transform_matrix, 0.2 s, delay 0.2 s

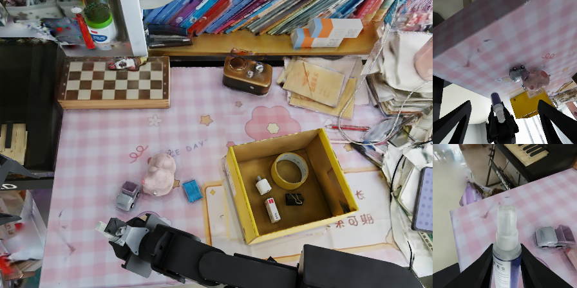R 437 142 96, 34 74 -57, 91 -42 0, 30. L 512 310 152, 4 -53 -84, 89 -37 28, 78. Camera 319 10 772, 42 -10 -90, -7 -99 8
right matrix: 0.247 0.906 0.344 0.437 0.518 -0.423 0.743 0.142 0.819 -0.005 -0.574 0.096; gripper: 0.030
left matrix: 0.461 0.887 0.041 0.512 0.760 -0.370 -0.533 0.310 -0.458 0.277 -0.845 0.152; gripper: 0.078

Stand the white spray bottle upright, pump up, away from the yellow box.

right matrix: 0.099 0.912 0.397 0.422 0.114 -0.407 0.906 0.215 0.989 -0.044 -0.144 0.109; gripper: 0.000
left matrix: 0.460 0.887 0.040 0.512 0.760 -0.370 -0.533 0.310 -0.458 0.276 -0.845 0.152; gripper: 0.080
